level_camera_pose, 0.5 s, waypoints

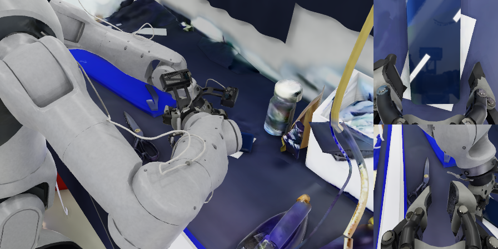R -28 672 888, -38 31 87, 92 0 40, 24. L 105 843 983, 59 79 -17, -27 0 -96, 97. Camera 865, 1 63 77, 100 -1 0
R493668472462531587592500540024 L526711496559579483473500404097

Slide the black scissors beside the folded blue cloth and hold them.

L527702496559579484474500404098
